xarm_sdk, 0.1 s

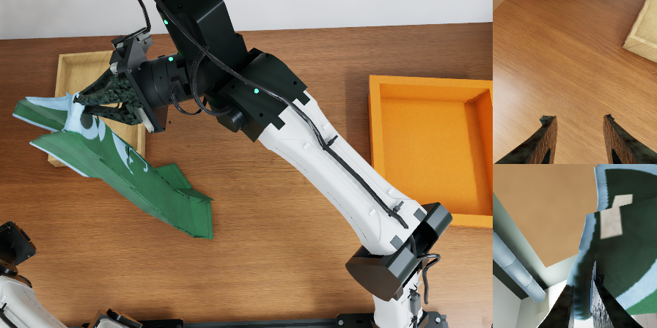R 283 212 456, -11 97 -21, -34 -23 -91, 11. L 190 468 147, 58 35 -74, 53 -85 1, 39. Camera 15 10 903, 37 1 -93, -3 -100 -2
right.set_servo_cartesian([283.0, 211.7, 456.1, -103.0, 21.0, 1.5])
right.set_gripper_position(97)
left.set_servo_cartesian([189.8, 467.7, 146.6, 179.1, -42.7, 32.7])
left.set_gripper_position(332)

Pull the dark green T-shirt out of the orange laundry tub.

right.set_servo_cartesian([274.8, 205.7, 453.0, -100.2, 21.5, 10.1])
right.set_gripper_position(0)
left.set_servo_cartesian([193.2, 470.4, 156.3, 179.3, -44.2, 31.1])
left.set_gripper_position(323)
